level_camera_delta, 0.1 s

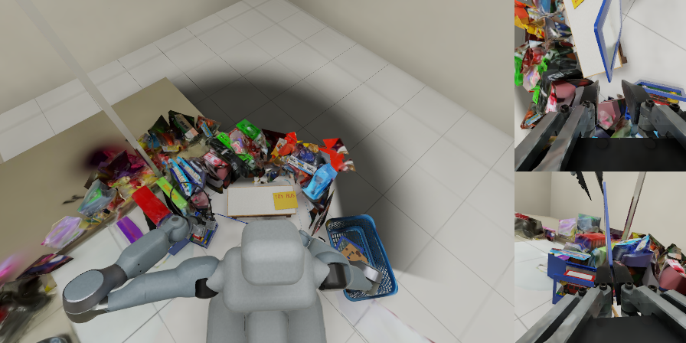R -59 1323 381, -95 1 31, 30 -26 92, 4. L -229 1228 390, 33 83 44, -21 52 -83, 28. Camera 1647, 0 88 47, 100 1 0

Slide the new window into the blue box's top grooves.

R499499502500500500496 L500500500500500500501
